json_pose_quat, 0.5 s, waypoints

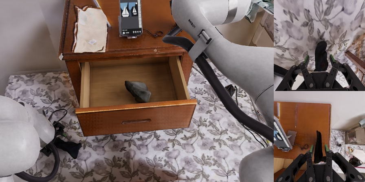R 616 -164 579, 51 11 -85, 19 -98 -2, 47. L 384 357 46, 6 -19 -98, 91 -39 13, 83. Camera -118 15 1123, 60 -1 -80, -2 -100 0
{"right": {"position": [0.616, -0.164, 0.579], "rotation": [0.033, -0.959, -0.089, -0.269], "gripper": 0.047}, "left": {"position": [0.384, 0.357, 0.046], "rotation": [0.098, 0.833, 0.544, -0.026], "gripper": 0.083}}

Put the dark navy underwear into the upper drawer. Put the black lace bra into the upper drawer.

{"right": {"position": [0.625, -0.161, 0.577], "rotation": [0.026, -0.955, -0.085, -0.282], "gripper": 0.006}, "left": {"position": [0.395, 0.356, 0.022], "rotation": [0.087, 0.839, 0.537, -0.021], "gripper": 0.044}}
